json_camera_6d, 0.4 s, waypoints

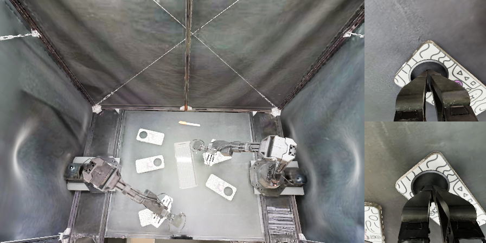R 170 214 1267, -1 41 91, 36 -85 39, 0. L -102 482 1140, 2 43 90, -49 79 -36, 0. Camera 1255, 0 -42 -91
{"right": {"position": [0.170, 0.214, 1.267], "rotation": [-0.933, -0.332, 0.142, 0.361, -0.848, 0.388], "gripper": 0.000}, "left": {"position": [-0.102, 0.482, 1.140], "rotation": [0.872, 0.435, -0.225, -0.489, 0.794, -0.362], "gripper": 0.000}}

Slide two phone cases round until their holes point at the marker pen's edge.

{"right": {"position": [0.156, 0.194, 1.278], "rotation": [-0.918, -0.355, 0.179, 0.397, -0.833, 0.386], "gripper": 0.000}, "left": {"position": [-0.109, 0.454, 1.159], "rotation": [0.885, 0.423, -0.193, -0.465, 0.805, -0.368], "gripper": 0.000}}
